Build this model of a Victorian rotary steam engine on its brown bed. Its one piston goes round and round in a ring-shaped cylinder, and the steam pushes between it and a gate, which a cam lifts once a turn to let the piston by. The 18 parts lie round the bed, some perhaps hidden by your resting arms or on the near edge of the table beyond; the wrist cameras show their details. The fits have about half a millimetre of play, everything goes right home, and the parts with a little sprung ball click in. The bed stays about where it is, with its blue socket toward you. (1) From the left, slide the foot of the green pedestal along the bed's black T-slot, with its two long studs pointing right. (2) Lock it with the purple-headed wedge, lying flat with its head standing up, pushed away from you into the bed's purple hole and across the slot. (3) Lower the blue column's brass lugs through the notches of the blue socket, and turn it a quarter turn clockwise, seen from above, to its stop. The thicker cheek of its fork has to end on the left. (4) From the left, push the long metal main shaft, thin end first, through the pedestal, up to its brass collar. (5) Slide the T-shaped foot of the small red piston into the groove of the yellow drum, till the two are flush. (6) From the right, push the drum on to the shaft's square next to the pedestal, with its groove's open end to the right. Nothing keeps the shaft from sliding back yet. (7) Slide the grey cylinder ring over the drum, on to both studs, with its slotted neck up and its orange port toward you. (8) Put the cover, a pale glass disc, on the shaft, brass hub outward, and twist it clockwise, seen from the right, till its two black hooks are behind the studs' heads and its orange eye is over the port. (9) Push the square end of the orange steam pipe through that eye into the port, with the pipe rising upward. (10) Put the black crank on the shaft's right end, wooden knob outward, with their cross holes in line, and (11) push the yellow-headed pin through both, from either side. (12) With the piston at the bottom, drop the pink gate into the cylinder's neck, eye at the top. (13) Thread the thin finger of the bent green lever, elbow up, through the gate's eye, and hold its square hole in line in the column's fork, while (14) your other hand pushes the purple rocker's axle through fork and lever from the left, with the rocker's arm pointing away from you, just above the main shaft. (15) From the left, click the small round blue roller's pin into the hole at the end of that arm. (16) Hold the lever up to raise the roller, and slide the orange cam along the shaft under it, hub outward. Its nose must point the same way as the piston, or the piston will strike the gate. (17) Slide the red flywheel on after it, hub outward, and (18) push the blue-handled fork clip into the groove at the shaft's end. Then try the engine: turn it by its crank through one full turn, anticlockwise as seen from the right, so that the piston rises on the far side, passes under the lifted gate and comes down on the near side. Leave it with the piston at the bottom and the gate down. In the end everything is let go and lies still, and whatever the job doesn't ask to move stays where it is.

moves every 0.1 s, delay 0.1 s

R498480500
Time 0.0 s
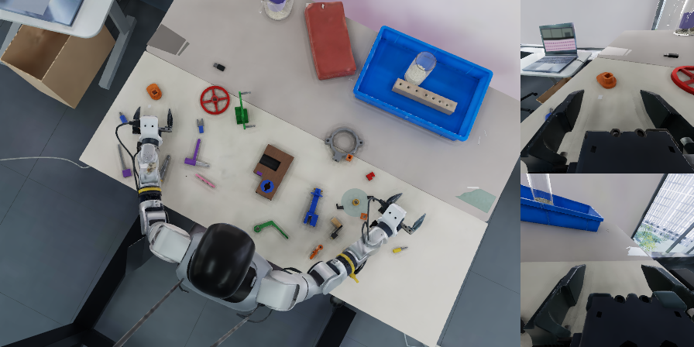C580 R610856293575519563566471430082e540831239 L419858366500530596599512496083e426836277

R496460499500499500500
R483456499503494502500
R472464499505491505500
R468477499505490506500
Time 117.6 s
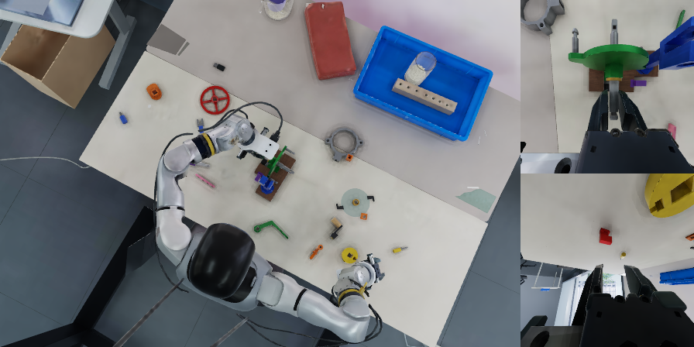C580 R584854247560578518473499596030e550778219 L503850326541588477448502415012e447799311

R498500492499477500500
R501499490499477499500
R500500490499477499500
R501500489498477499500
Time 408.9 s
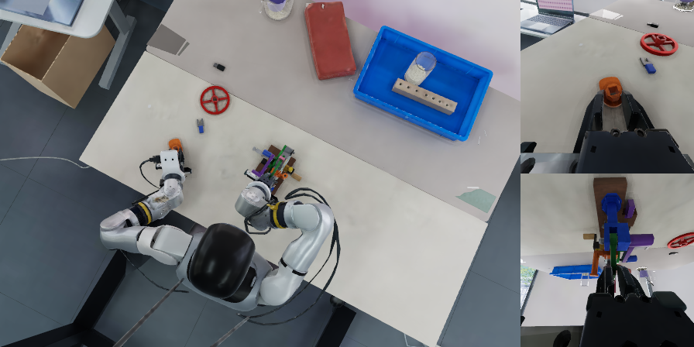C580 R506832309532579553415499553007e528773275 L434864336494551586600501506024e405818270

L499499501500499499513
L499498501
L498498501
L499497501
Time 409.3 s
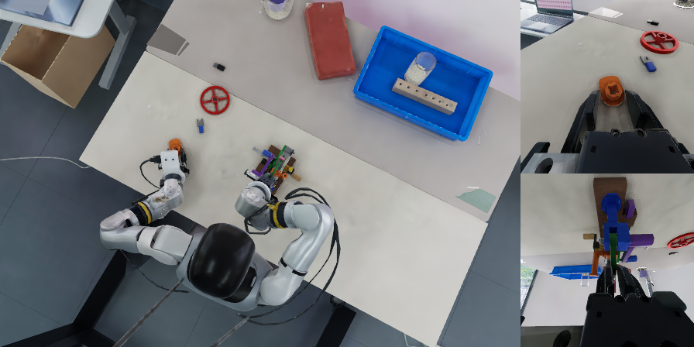C580 R506832309532579553415499553007e528773275 L434864336494552585600502506037e405818270

L499497501
L500493496501501500500
L500488491500503500500
L500484488500504501500
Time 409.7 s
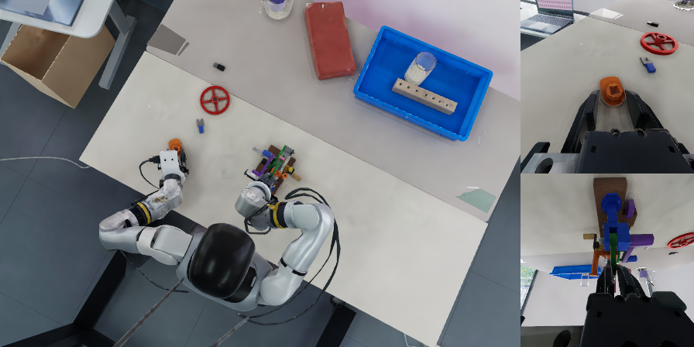C580 R506832309532579553415499553007e528773275 L434862334494552585600502505037e404816270

L502482488500504500500
L502487493498510500506
L502492498497516501506
L501496502496519502500
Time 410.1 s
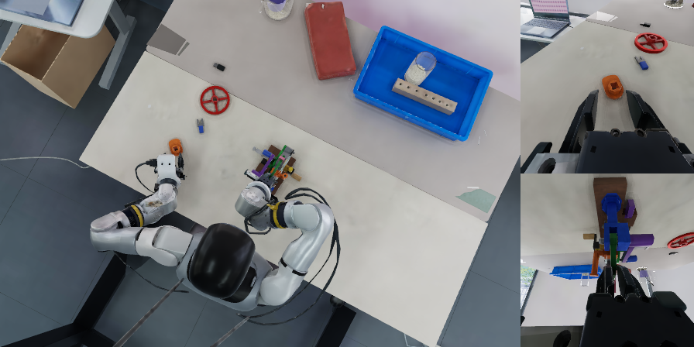C580 R506832309532579553415499553007e528773275 L434858331503554584600504494042e401808270

L501497503495520502500
L498498504495519503500
L497498504495519503500
L497499504496519502500
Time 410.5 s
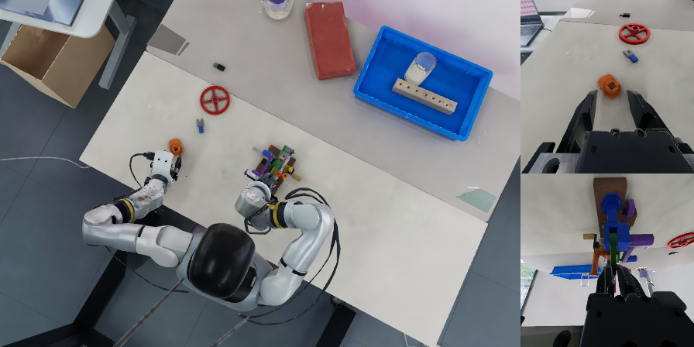C580 R506832309532579553415499553007e528773275 L434857331519559578596506472043e400798273

L496498505496519503500
L496498505496519503500
L495498505496519503500
L494498504496519503500
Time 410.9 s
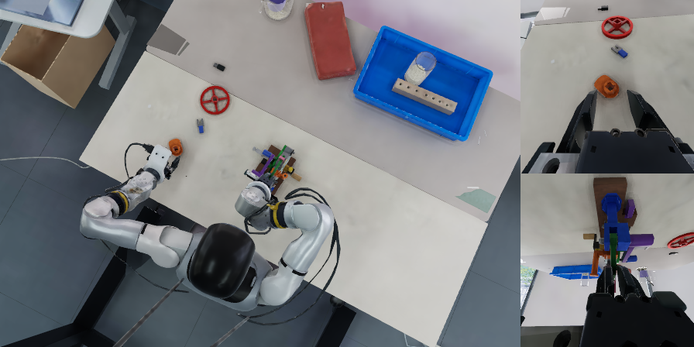C580 R506832309532579553415499553007e528773275 L434857332538565566584506445043e402792277

L493499504495519504500
L493499504495520505500
L493500504495520505500
L491503501495520506500
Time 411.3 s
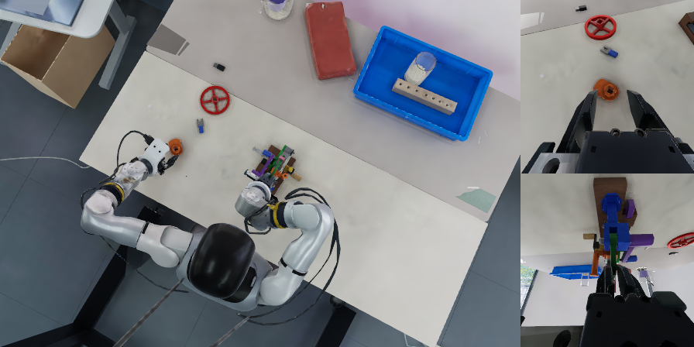C580 R506832309532579553415499553007e528773275 L435855333552569551567504426043e403791279

L489504500494519506500
L488504499494520507500
L488504499494519507500
L487504499494519508500
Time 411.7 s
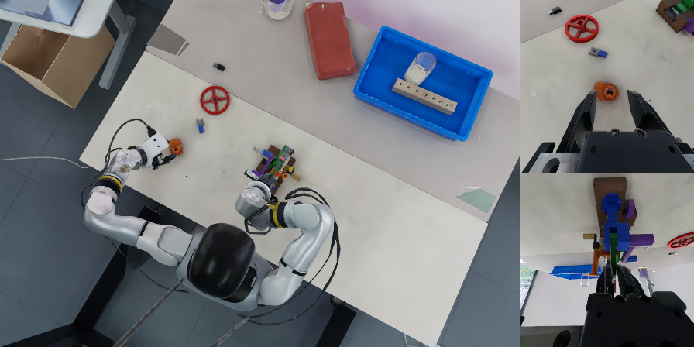C580 R506832309532579553415499553007e528773275 L435855334560572535549502413043e403795280

L487504499494519508500
L488504500495512506500
L489504499497504505500
L491502499498500503500
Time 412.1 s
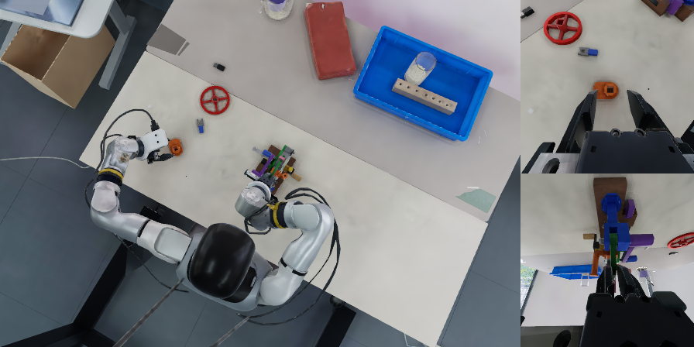C580 R506832309532579553415499553007e528773275 L434856334562576519530499405043e405800283

L494500502
L496499503
L496499503
L497499502
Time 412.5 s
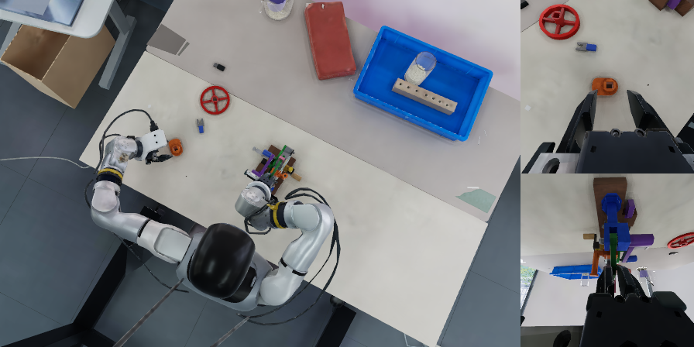C580 R506832309532579553415499553007e528773275 L433856333561577517529498404043e405800284

L498499502
L498499502
hold
hold
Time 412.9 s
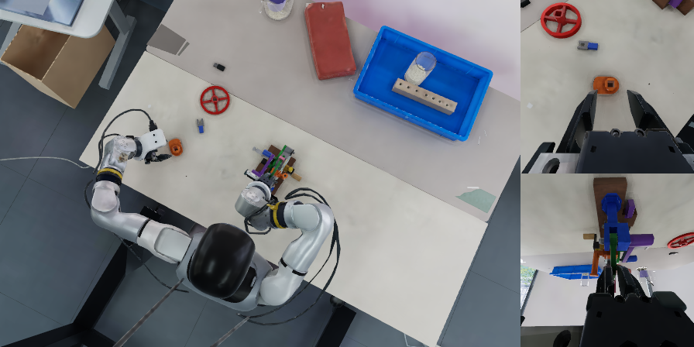C580 R506832309532579553415499553007e528773275 L432856334561577518530499405043e405800284

hold
hold
L503506501501500501500
L506512501502500501500
L507515501502501502500
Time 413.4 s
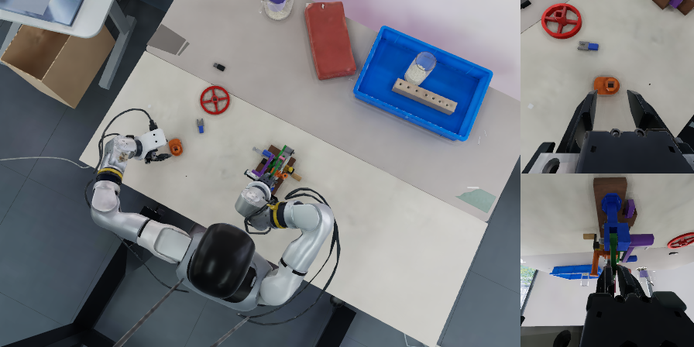C580 R506832309532579553415499553007e528773275 L433857334560578519531500405043e405801284

L505511499
L504508500
L504508500
L505509500
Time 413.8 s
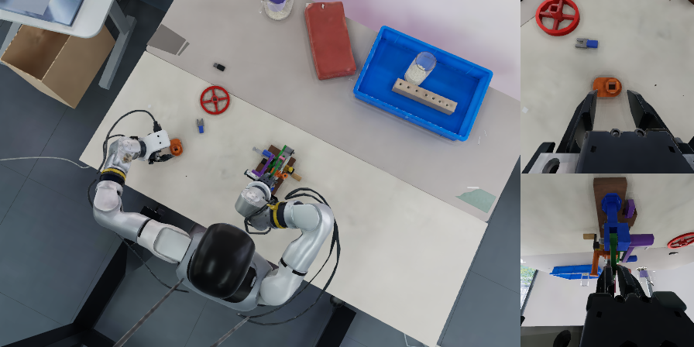C580 R506832309532579553415499553007e528773275 L435860335560578519529501404043e405803284

L503510500
L503510500
L503509501
L502506500
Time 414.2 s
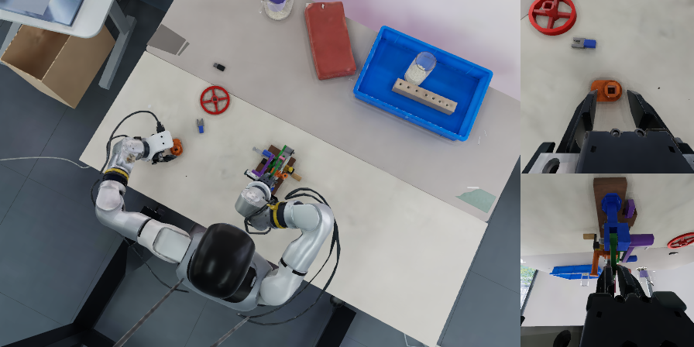C580 R506832309532579553415499553007e528773275 L436863335560578519529501404043e406805285

L501503500
L501502499500500500460
L501501499500500500460
L501501499500500500471
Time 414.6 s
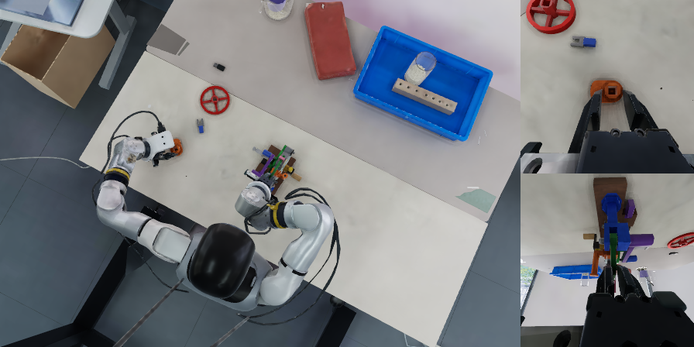C580 R506832309532579553415499553007e528773275 L436864335559578519529501404022e406806285

L501501499500500500479
L500501499500500500479
L500501499500500500479
hold
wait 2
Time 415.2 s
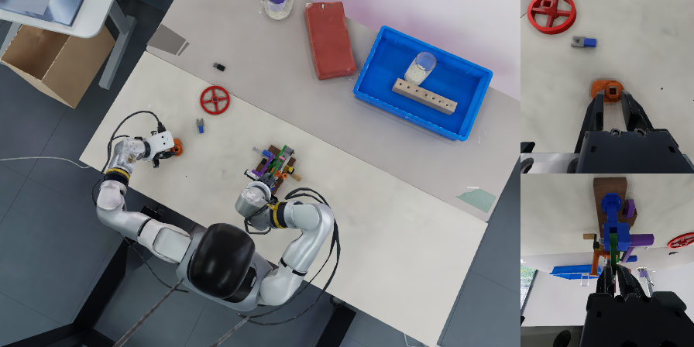C580 R506832309532579553415499553007e528773275 L436864335559578519529502404022e406805285

hold
L506482503497498498490
L512463506494497496490
L525455513489495490490
L536458519487494486490
L536471517484493484490
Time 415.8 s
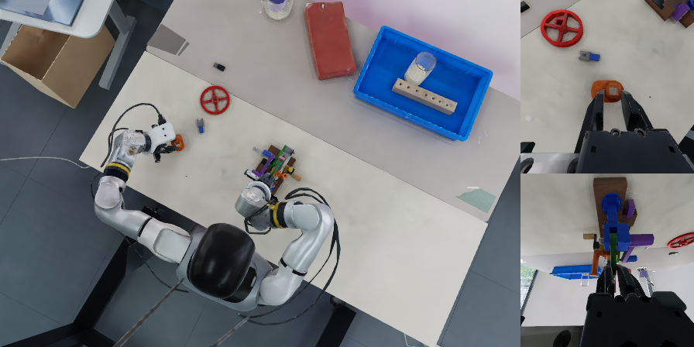C580 R506832309532579553415499553007e528773275 L443851339565575515532491406022e408802289

L529481512481492486490
L527485509481491487490
L527485508482492487490
L526486507482492486490
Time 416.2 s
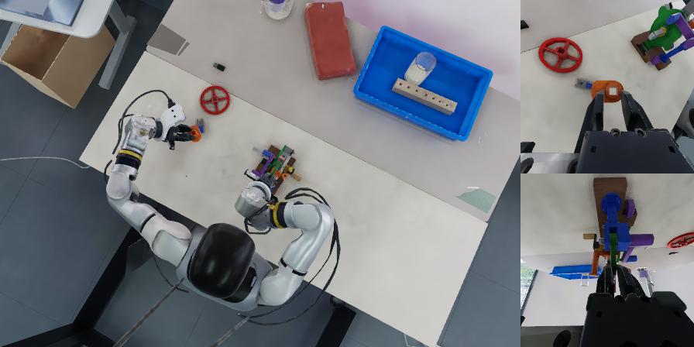C580 R506832309532579553415499553007e528773275 L453846343574567506538466414022e415805296

L527486507483492485490
L526487506483492486490
L527487505483493486490
L527488503483493485490
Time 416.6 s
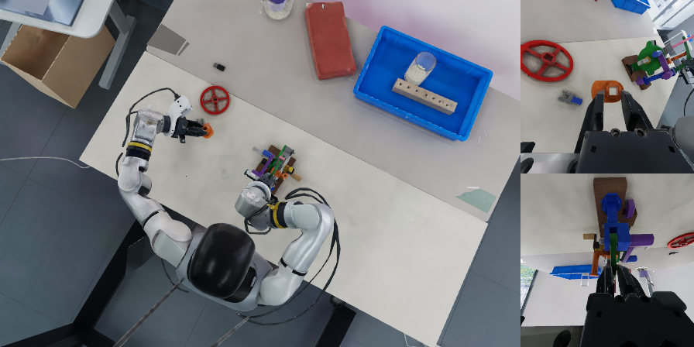C580 R506832309532579553415499553007e528773275 L462844345583556502539444427022e421807301

L526490502484493485490
L525490501484493484490
L526489502485493484490
L525490500485493484490
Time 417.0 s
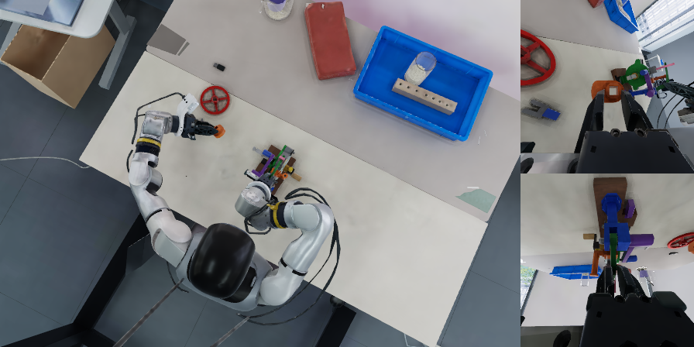C580 R506832309532579553415499553007e528773275 L470844345590543500535425445022e427809303

L524491499485493484490
L524493498485493484490
L523496496485492484490
L522498494485492484490
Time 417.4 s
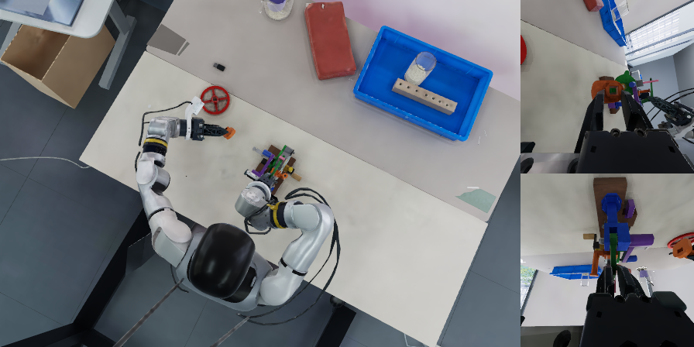C580 R506832309532579553415499553007e528773275 L477845343596528502527411465022e430813303

L522497494486493483490
L522498491487494483490
L518501491487494484490
L513499493491496488490
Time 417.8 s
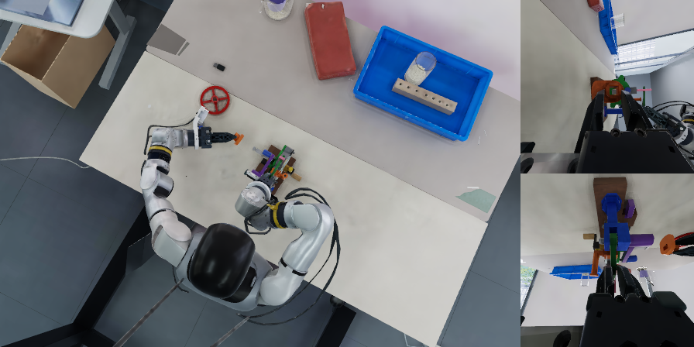C580 R506832309532579553415499553007e528773275 L482849339599514508516402485022e431819300

L514494495495497490490
L512496495497498493490
L513494494498499492490
L513492496499499493490
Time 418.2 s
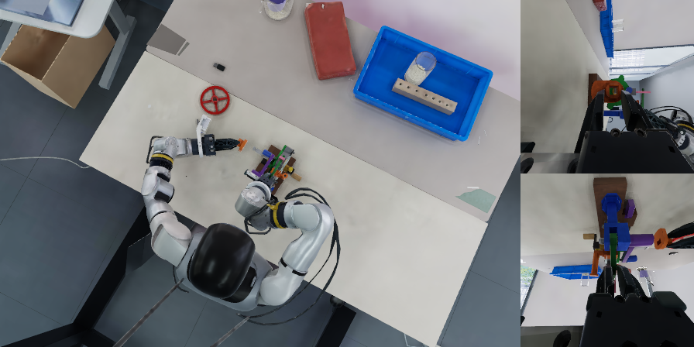C580 R506832309532579553415499553007e528773275 L484851337599509511510401493022e431823297

L511493497500499494490
L511493497500499494490
L511493497500500494490
L511493497500500494490
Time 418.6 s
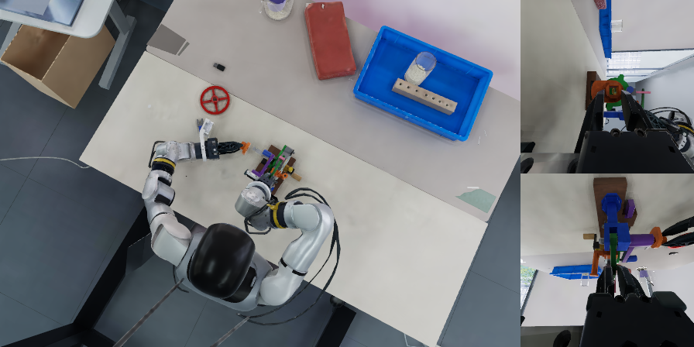C580 R506832309532579553415499553007e528773275 L487852334599506513506400497022e431826295

L508492499501500495490
L507491500501500496490
L506490501502500497490
L506490501502501497490
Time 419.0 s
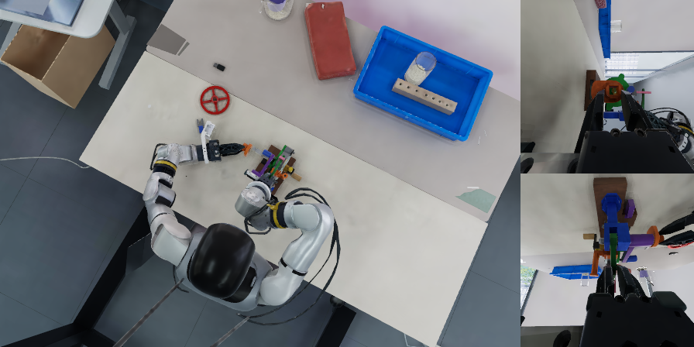C580 R506832309532579553415499553007e528773275 L488853334599505514505400498022e431827294

L506491501502501496490e500496504
L505491501501501497490
L503494501
L503496501
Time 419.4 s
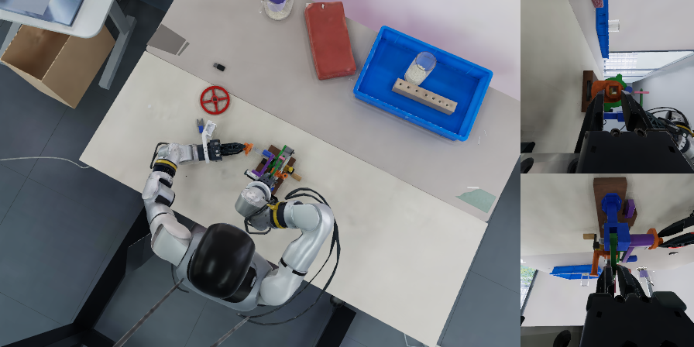C580 R506832309532579553415499553007e528773275 L489851334599502513503400497022e431826295

L502497501
L501498501
hold
hold
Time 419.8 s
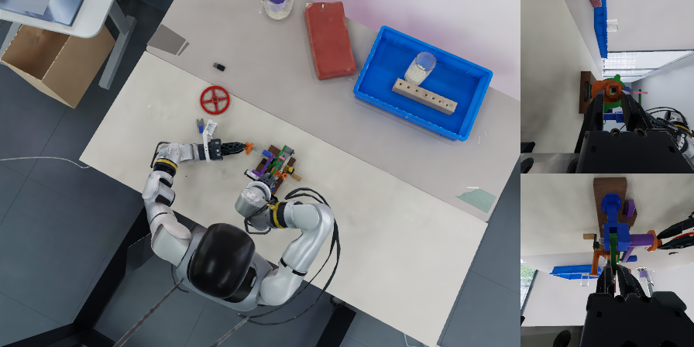C580 R506832309532579553415499553007e528773275 L489850334599502513502400497022e431826295

L500499501
L501498502
L502497502
L503497502
